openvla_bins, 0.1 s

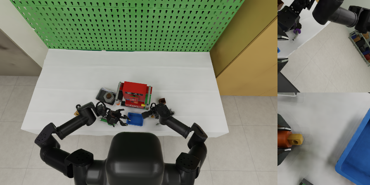R 147 206 1263, 2 41 91, -37 -85 39, 28. L -80 212 1013, 81 46 37, -51 86 4, 33. Camera 1249, 2 -42 -91

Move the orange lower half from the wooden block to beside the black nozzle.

128 128 128 129 128 128 104 128 128 128 128 128 128 82
